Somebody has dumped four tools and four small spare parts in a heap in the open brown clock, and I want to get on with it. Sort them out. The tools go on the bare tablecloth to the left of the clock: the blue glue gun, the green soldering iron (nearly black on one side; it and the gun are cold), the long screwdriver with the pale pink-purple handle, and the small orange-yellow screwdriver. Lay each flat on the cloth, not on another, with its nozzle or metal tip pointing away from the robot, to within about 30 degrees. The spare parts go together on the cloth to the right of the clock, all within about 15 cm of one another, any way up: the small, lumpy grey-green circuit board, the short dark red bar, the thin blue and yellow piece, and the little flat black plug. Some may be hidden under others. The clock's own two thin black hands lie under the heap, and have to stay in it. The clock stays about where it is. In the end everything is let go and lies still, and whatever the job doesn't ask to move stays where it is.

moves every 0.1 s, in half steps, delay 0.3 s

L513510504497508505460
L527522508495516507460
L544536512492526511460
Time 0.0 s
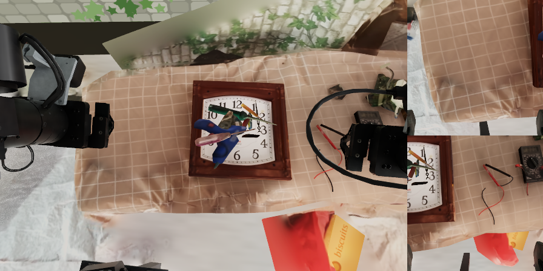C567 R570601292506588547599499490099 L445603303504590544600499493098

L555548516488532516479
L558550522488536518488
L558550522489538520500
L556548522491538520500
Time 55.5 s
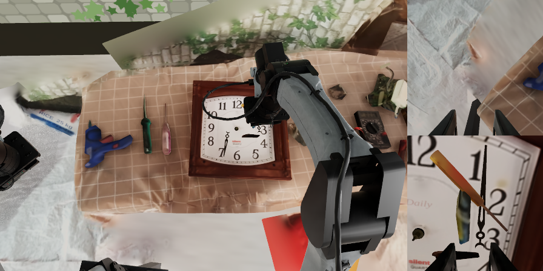C567 R537661332499599513600500509029 L402636290475596511564508576031

R494478503506496501500
R494476503506496501500
R494478503506498501500
R494484503
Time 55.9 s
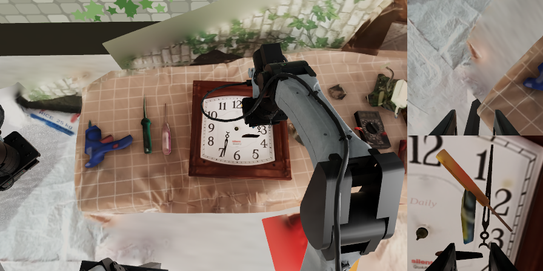C567 R537661332499599514600500510029 L402636290475596511564508576031

R496492503
hold
hold
hold
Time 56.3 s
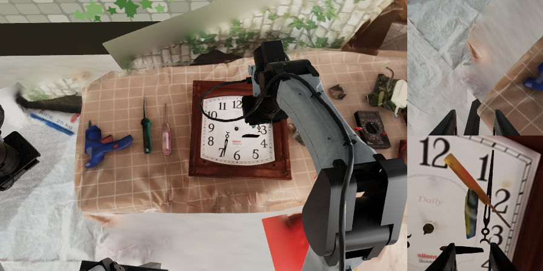C567 R536657332498599517599500511029 L402636290475596511564508576031

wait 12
R500504500
R500504500
R498520502500506500500
R498532502500510500500
R498538502498512500500
R499546496496510499500
R499544494496506499500
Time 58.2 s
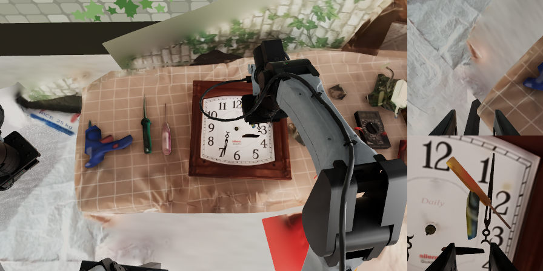C567 R536657333498598519600500509029 L402636290475596511564508576031

R499540492495504497500
R499538494
R499536494
R501538492
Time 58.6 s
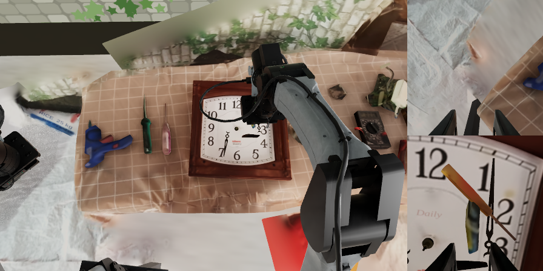C567 R535662334498598519600501506029 L402636290475596511564508576031

R503536490496502499500
R503530490
R503524490
R503520490495502497500
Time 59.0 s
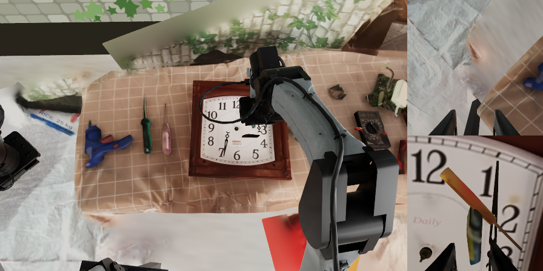C567 R535664335498598519600501506029 L402636290475596511564508576031

R505520489493502497500
R504520487493502497500
R502518488493502497500
R503514490
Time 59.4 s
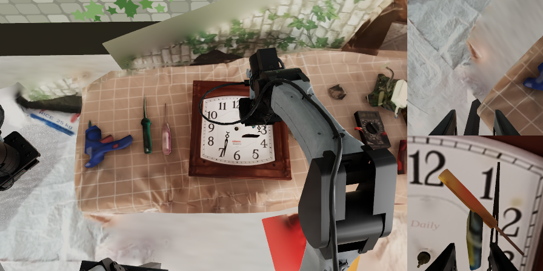C567 R535665335498598520600501506029 L402636290475596511564508576031

R503510492
R503508492
R501504494
hold
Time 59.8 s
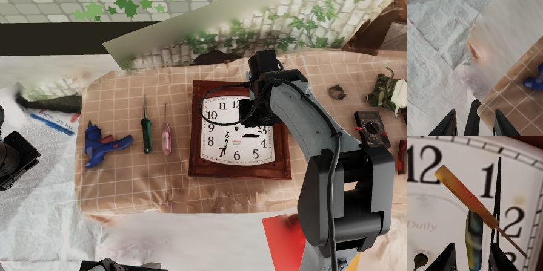C567 R535667334498598518600501505029 L402636290475596511564508576031

hold
hold
hold
hold
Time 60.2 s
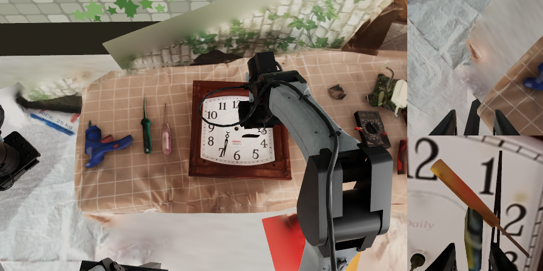C567 R535667333499599517600500505029 L402636290475596511564508576031

R502500500500500500472
R502498500500500500472
R502500500500500500490
R500498500500500500492
R500498500500500500492
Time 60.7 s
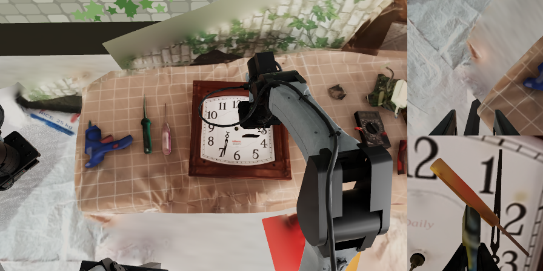C567 R535667333499599517600500505009 L402636290475596511564508576031

R500498500500500500492
R500484502
R500470502
R509446507
R516424516
R540428527504510501492
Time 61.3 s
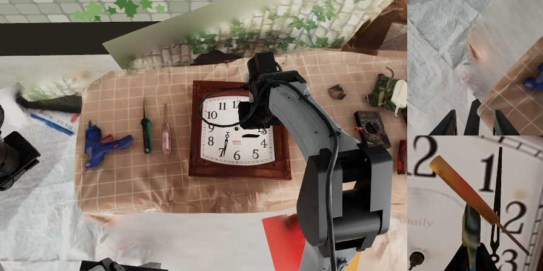C567 R535667333500599516600500505009 L402636290475596511564508576031

R561442530502518502492
R581468531500526502492
R587490530496530501492
R581500531496530501492
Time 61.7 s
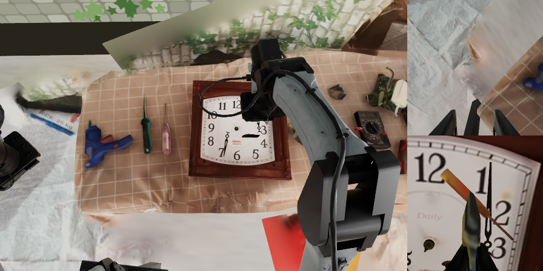C567 R540656337500598518600500500009 L402636290475596511564508576031

R578498535498530500492
R580494535500530500492
R582492537500530500492
R581504533500532500492
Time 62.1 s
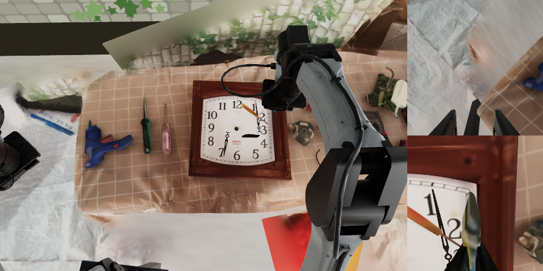C567 R553657343502599516599500485009 L402636290475596511564508576031

R577518531500532500492
R559540520500528500492
R540546514500524500492
R528544512502520500492
